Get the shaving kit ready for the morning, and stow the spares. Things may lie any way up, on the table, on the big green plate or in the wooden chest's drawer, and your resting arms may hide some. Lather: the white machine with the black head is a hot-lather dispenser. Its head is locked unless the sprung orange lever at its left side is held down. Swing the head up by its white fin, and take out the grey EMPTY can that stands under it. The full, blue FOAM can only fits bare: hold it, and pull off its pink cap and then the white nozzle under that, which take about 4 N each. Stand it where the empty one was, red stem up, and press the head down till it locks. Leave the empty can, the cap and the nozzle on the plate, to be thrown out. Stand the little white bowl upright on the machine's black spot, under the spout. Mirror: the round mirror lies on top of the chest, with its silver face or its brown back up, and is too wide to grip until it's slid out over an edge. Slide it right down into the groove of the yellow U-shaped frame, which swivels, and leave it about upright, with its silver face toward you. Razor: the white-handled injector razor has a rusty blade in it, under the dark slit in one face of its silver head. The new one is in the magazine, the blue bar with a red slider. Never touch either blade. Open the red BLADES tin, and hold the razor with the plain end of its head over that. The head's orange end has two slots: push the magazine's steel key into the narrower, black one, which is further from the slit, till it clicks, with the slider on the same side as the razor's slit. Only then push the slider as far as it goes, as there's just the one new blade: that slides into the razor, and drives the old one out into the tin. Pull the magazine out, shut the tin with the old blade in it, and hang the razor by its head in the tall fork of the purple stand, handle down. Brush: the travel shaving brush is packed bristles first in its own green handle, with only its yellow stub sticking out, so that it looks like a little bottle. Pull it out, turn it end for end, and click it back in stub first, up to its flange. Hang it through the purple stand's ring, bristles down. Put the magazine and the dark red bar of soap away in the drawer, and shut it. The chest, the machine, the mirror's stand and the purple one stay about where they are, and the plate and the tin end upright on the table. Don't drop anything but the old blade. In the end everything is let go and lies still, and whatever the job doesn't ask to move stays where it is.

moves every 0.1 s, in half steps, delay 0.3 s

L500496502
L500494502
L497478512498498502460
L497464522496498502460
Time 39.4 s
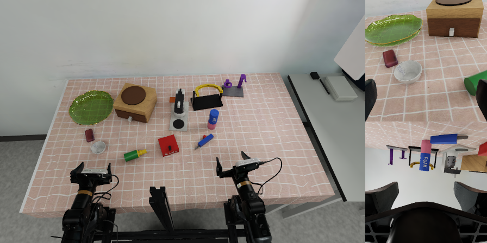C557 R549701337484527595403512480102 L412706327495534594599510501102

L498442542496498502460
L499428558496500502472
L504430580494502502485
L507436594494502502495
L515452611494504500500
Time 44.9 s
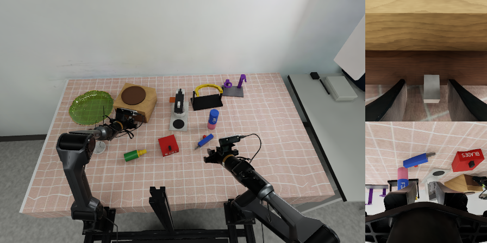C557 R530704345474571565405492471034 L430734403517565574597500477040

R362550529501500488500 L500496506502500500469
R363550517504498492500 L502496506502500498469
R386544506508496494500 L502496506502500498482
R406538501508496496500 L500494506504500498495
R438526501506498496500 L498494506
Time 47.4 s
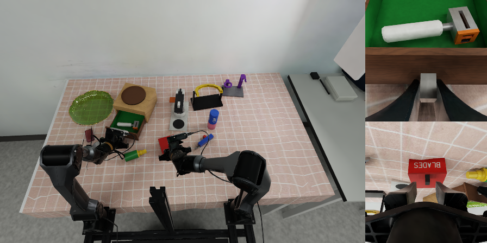C557 R486721352480577561405500468034 L423734375519564574597499476014

L498494492500498500526
L495488486500498500516
L493484478
L488476463
L486472453
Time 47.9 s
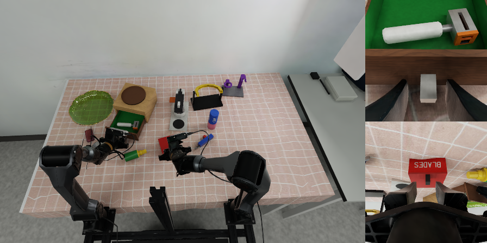C557 R486721353480577561405501468034 L423734375519564575597500476038

L486476453
L486484461
L489494473
L491500482
L493504488
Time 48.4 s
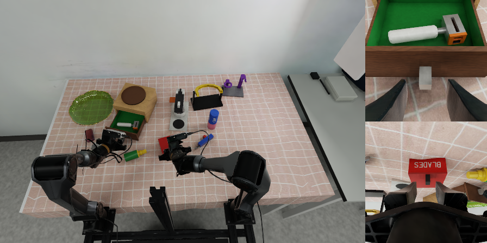C557 R486721353480577561405501468034 L423728370519563576597500476039

L492504490
L492504490
L494504490
L494504490
L492504490
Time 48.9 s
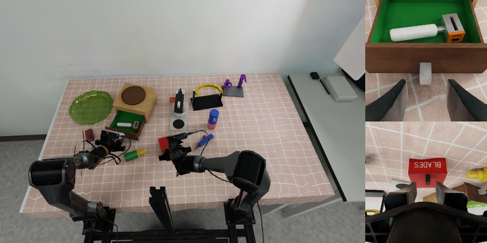C557 R486721353480577561405501468034 L422727368519563575597499476039

L492504490
L492504490
L494504490
L494504490
L494504490
L492504490
L492504490
L494504492
L494502494
L496502494
L496502494
L496502494
L494502494
L494502494
L494502494
L496502494
L496502494
R500502502 L496502494
R498504504 L496502494
R496510508 L496504494
R493514512 L496502494
R489520517 L496502494
R487522521 L496504494
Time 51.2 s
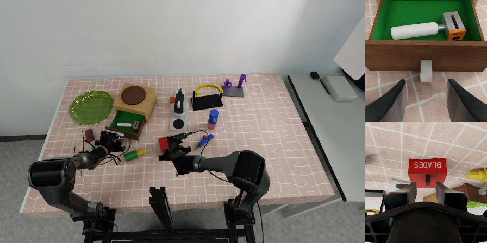C557 R486721353480577561405501468034 L422727368519563575597499476039

R487524521 L494502494
R487522521 L494504494
R491518518 L496504494
R491514514 L496502494
R496508508 L496502494
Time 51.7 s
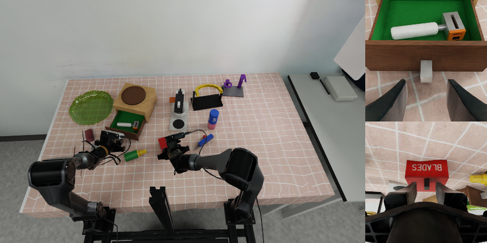C557 R484725356481577561405502468034 L422727368519563575597499476039

R496504504 L496504494
L496502494
L496502494
R498502502498498504474 L496504494
R498502502498498504474 L496504494
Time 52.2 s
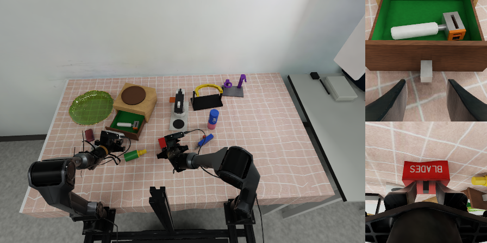C557 R483728358481577561405502468034 L422727368519563575597499476039

R500502500500498502487 L496504494
L496502494
L496502494
L496502496
L496502496
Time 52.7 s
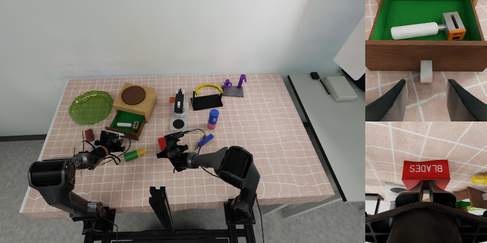C557 R483728358480576561406501467010 L422727368519563575597499476039

L498502496
L498502496
R502500498 L498502496
R502498500492502498500 L496502496
R504496502488502495500 L496502496
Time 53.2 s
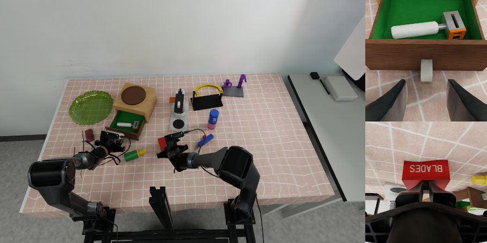C557 R483728358479576562406501467010 L422727368519564575597499476039

R504488506480502493500 L496502496
R506482508474504491500 L496502496
R503476512467504488500 L496502496
R503472512461504486500 L498502496
R502470510455502484500
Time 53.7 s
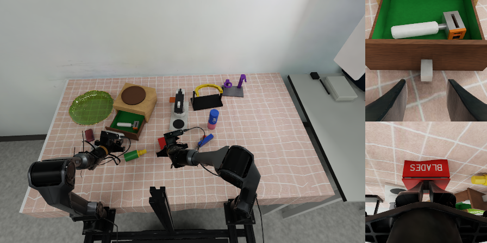C557 R483727359481581556406502467010 L422727368519564575597499476039

R498470508451498484500
R496472502455496488500
R496478500460494490500
R498484496474494493500
R498490494484494495500
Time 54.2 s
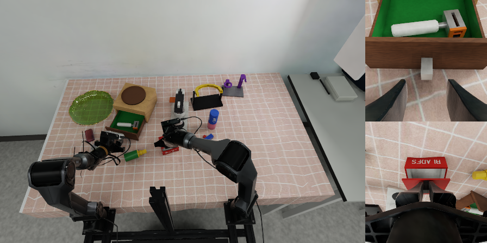C557 R483722362491594532405501470010 L422727367519564575597499476039

R498494492492496498524
R496494494494498500524
R496496494496498500514
R496496496
R498498496
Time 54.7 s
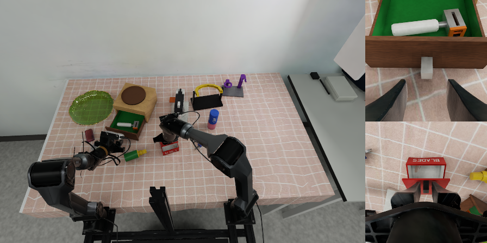C557 R483720362495598519405501467026 L421727367518564575597499476039

R498498496
R498498496
R498498496
R498498496
R498492496
R498488496
R500478494
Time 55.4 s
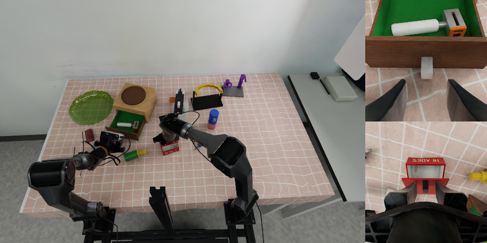C557 R483720362494598518406501467033 L421727367518564575597499476039

R502468492
R500466492
R500466494
R498474496
R498480496
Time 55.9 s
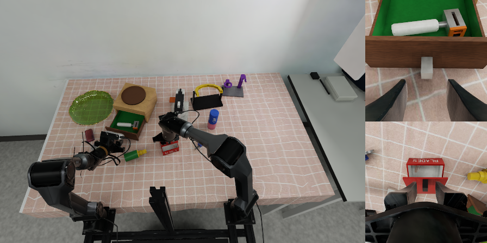C557 R483718361495598517406501467033 L421727367518564575597499476039

R496484496
R496486496
R496486498
R496486498
R496486498
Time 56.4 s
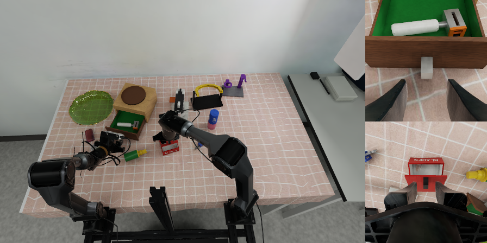C557 R483715361496599517406501467033 L421727367518564575597499476039

R496486496
R496488496
R496490498
R496492498
R496492496
R496494496
R496494496
R496492498
R498492496
R498494496
R498494496
R498494498
R498494496
R498494496
R498494496
R498494496
R498494496
R498496498
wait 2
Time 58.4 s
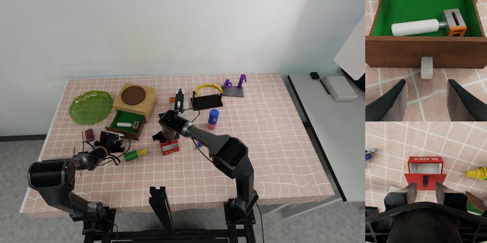C557 R483714361495598517406501467033 L421727367518564575597499476039

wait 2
R500498498
R502496496502496500500
R506488492504488498466
R513482489506480494466
R523472483510466490481
R529466481517456487500
R541454476523436479500
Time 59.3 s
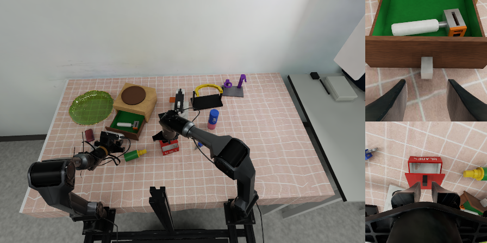C557 R483712360494598518407501464009 L421727367518564575597499476039

R549448472529422473500
R543466480536406466500
R532490492542398460500
R502532508542394460500
R477562517540396462500
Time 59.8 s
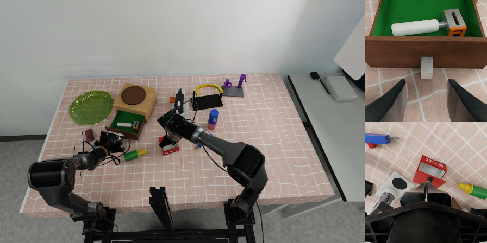C557 R490703354495596528429516432000 L421727367518564575597499476039

R461574514532408467500
R458576508525418473500
R462574506517436479500
R468568504513448485500
R473560513508468490500
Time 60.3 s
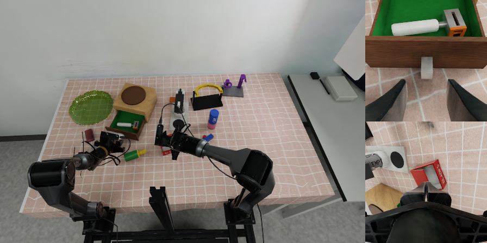C557 R491711353492588546495546411000 L421727367518564575597499476039

R479554519506480494500
R483532525506488498500
R489512527508494500500
R493488530512500503500
R490474532516502507500
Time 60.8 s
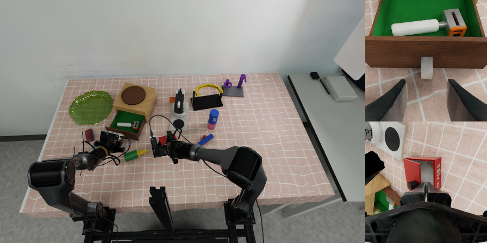C557 R486722355485586550525552418000 L421727367518564575597499476039

R486464539520502509500
R484458541522500509500
R482456547523500511500
R480458549525500511500
R479462553525500511500
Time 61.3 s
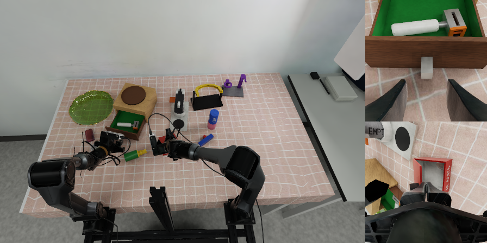C557 R485719360484581557525559423000 L421727367518564575597499476039

R479468555525500511500
R480480549521500511500
R482492543518500509500
R486498531512500507500
R489502521506500504500
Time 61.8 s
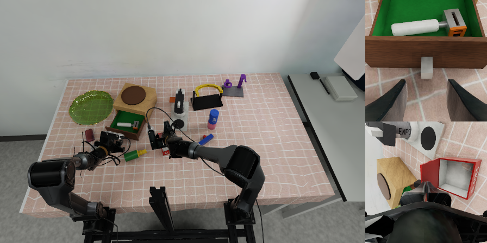C557 R482712369480569570522572435000 L421727367518564575597499476039

R491504514
R494506510
R496506508
R496508506
R500504494
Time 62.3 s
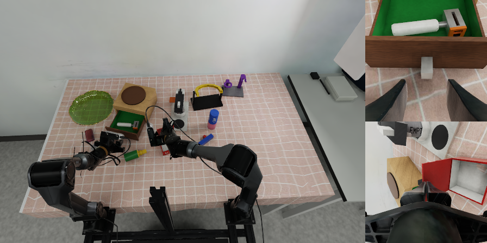C557 R480710373478563574520577440000 L421727367518564575597499476039

R503502484
R508494466
R512486453
R514484457
R516488467
R511496483
R508502492
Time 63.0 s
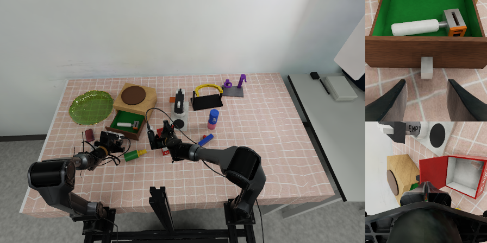C557 R480708368476563574520577440000 L421727367518564575597499476039

R506504498
R506504498
R504504498
R504504498
R504504500
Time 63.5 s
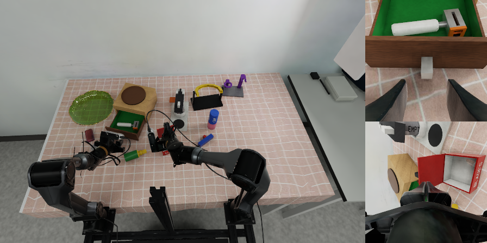C557 R481707365477563574519578440000 L421727367518564575597499476039

R504504500
R504504500
R504504500
R504504500
R504504498
R504504498
R504504498
R504504500
R504504500
R504504500
R502504500
R502502500
R502502500
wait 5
R508500504498506502500 L498496504502502504500
R512496509498510504500 L496494506502502508500
R535486524491528512540 L487480513505504520500
R554474539487544519540 L477466523509506530500
R580466548478566531530 L470444533510512545500
R596466549470580539511 L468430537511516553500
R602484541466588544500 L468410533509520565500
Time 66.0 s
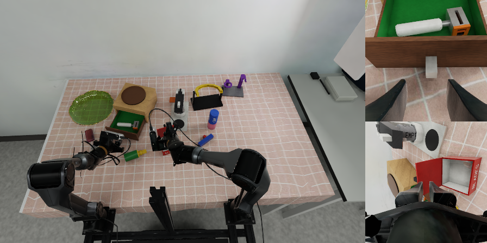C557 R485707366481565574512576436021 L420726367515565575597506476039

R603500533466592546500 L469396529507522572500
R601518525468596550500 L477396527494530576500
R599528521467602552500 L485404527484534577500
R595534515469608553500 L508458544463546570500
R592538510469612553500 L527506559443552563500
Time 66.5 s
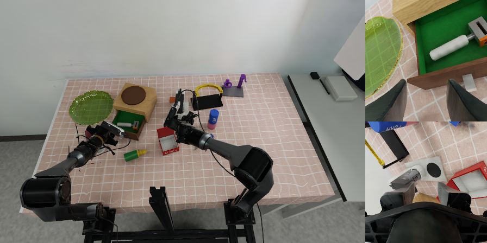C557 R504704375503578563454557432041 L413711374498563578582546465039

R582540506471612553500 L549558564434558549500
R576540502471614553500 L559590559430558541500
R566544501473612553500 L560592543437554529500
R558550501474612551500 L559584529445550519500
R544562502476602547500 L553570517455544512500
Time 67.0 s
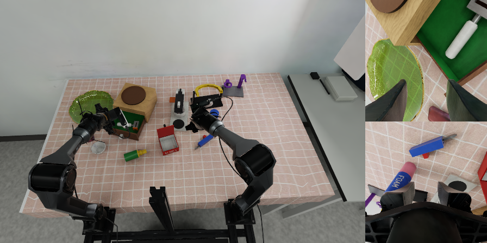C557 R524709377512592537403520483041 L415706385491580559538558428039

R536568504478596545500 L548560510464540508500
R526566505482578537500 L538544506474530507500
R522560509487564529500 L528532501480522503500
R514544511493544520500 L518518501488512501500
R510530510495530514500 L510510500494506502500
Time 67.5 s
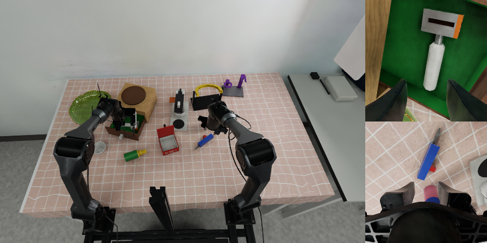C557 R535719376500599515416492553041 L424721391495595531505532405039

R506520508500516508500 L506506500
R504514508500508504500 L506506498
R504512508 L504506500
R506510508 L504506500
R506508508 L504506500
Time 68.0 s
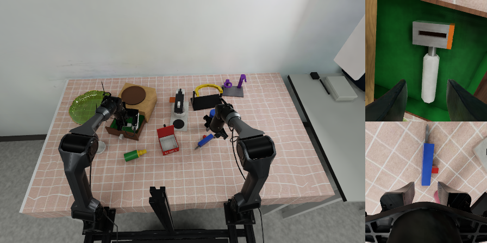C557 R537725376491599510433487573041 L427723391497596526498526403039

R506508508 L504506500
R504508508 L504506500
R504508508 L502504500
R504508508
R504508508
R504508508
R504506508
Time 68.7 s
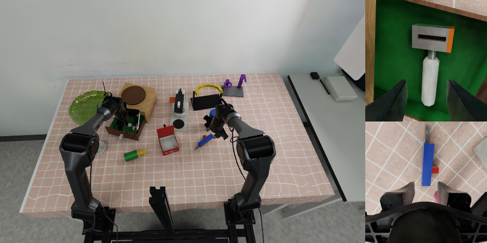C557 R537725376491599510433487573041 L427724391497597526498526403039

R502504506
R502502504
hold
hold
hold
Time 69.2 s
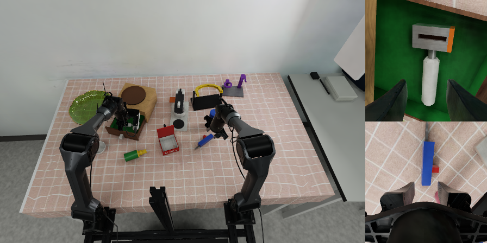C557 R538727377491599510434487574041 L427724391497597526498526403039

hold
L500506500
L500510502
L502524506
L504538508
L503544512
L503544512
R500506502 L500536510
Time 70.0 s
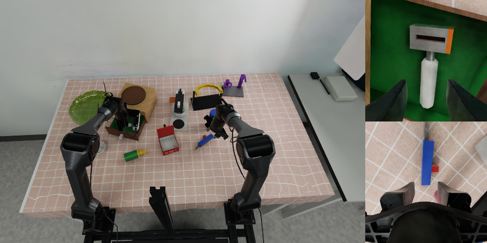C557 R538727377491599511434486574041 L427726391496597524498524403039

R498514502 L500530508
R498528504 L500520504
R496542504 L498514504
R496548502 L498508502
R494546502 L498504502
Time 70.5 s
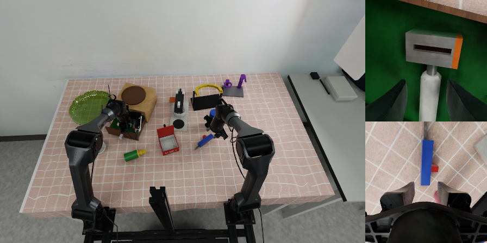C557 R538728378491599511434486574041 L428733393496597524498524403039

R494536502 L498504500
R494528500
R494518498 L498504500500500500470
R494510496 L498502500500500500470
R494506496 L498500500500500500483
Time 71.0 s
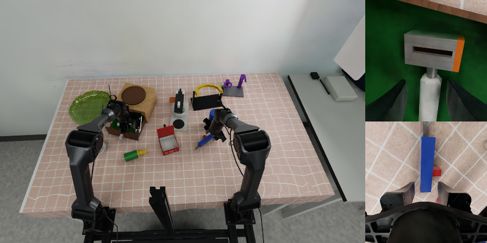C557 R538736379492599511435486575041 L428734393496597524498524403039

R494504496 L498498502500500500489
R494504494 L498484500500500500489
R494502494 L498468502500500500489
R494502494498498500467 L498444502
R494502494498498500467 L498424502
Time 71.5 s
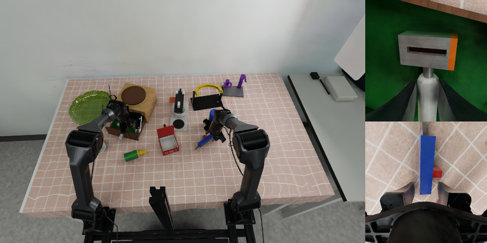C557 R538738380491599511435486575041 L428734393496597524498524403021

R494500494498498500481 L498420502
R494500494498498500489 L498426502
R494488494498498500489 L500446500
R494474494498498500489 L500462498504500498490
R494450494 L506464490504494494490
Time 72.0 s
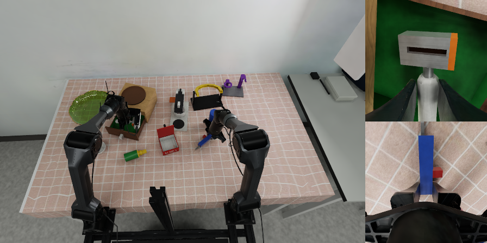C557 R538738380491599511435486575020 L428725393496597523498523403021

R492426498 L513460483502490490490
R484408497508494502490 L526448465501482484490
R476402495514492505490 L536442450497476478490
R455394488527484513490 L552430428493468470490
R433384481541476520490 L562424415490462463490
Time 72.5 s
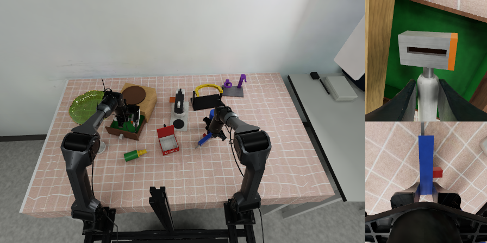C557 R537732379491599510435486575020 L428719392497597523502523403021

R416374466555468527490 L585428402482450453490
R410366460567466529490 L601436397477440445490
R420364452571470529490 L619452402467426438490
R430364449571472529490 L629464408461418434490
R447362437575476530490 L630468414451414436490
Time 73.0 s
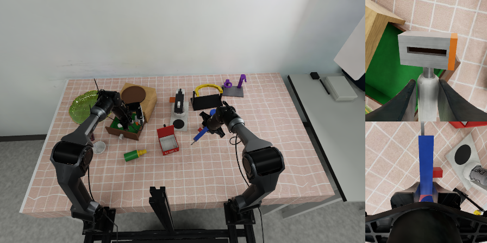C557 R527710376478592531430463561020 L440706377512598517531513406021

R459358428579478532490 L628466420447414437490
R473362435583484532490 L624464430439414441490
R481370447583490530490 L621462436435416443490
R486402499573504520490 L616484460432424447490
R488432545562516511490 L613504479434430451490
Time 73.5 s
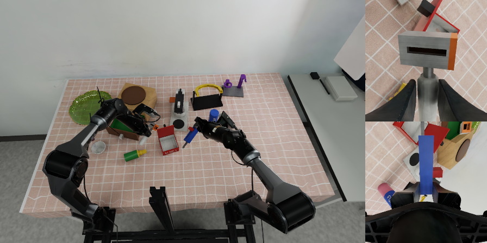C557 R515684363453561564434427520020 L465700359544590502574466442021

R494470578548528496490 L598530507442440461490
R498498590539534486490 L585552522447446469490
R508528582527540471490 L559548525461460478490
R516540573522542467490 L539538522473470485490
R522524549520534469490 L521516515486482491490
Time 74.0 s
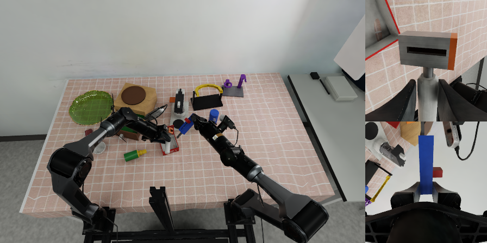C557 R511670367453524585441420490020 L487701353569572493572431505021

R518510533517526477490 L512502509496490494490
R509496516513514487490 L506496504500494496490
R502488508508506492490 L502496504
R496484504506502498490 L502496504
R494482502 L502494504
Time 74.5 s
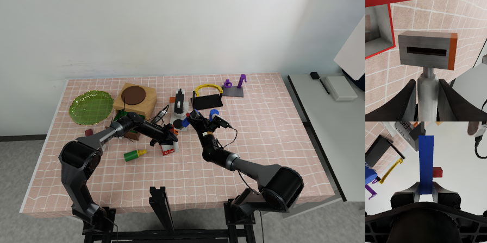C557 R515680379479522595425434499020 L493708356575566494565429527021

R494482502 L502494504
R494484502506498498490 L502496504
R494484502506498498490 L502496504
R492484500506498498490 L502494504
R492484500506498498490 L502494504
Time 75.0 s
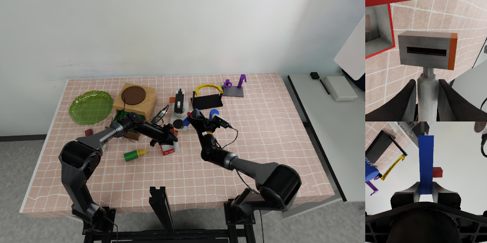C557 R515680379482521596424435500020 L493708356575566495565429527021

R492484500506498498490 L502496502
R494484500 L502496504
R492486500 L502494504
R492486500 L502494504
R494486502 L502494504
R494486502 L502494504
R492486500 L502494504
R490486500 L502496502
R492484500 L500496502
R494486500
R492484500 L500496500
R492484500 L500496500
R492484500 L500496500
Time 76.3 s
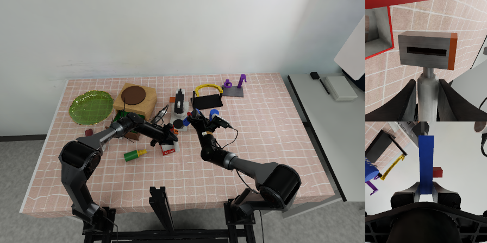C557 R515680380482521596424435500020 L493708357576565496564428528021

R494484500 L500496500
R494484500 L500496500
R494484500
R492486500
R492486500
R494486502
R494486502
R494486500
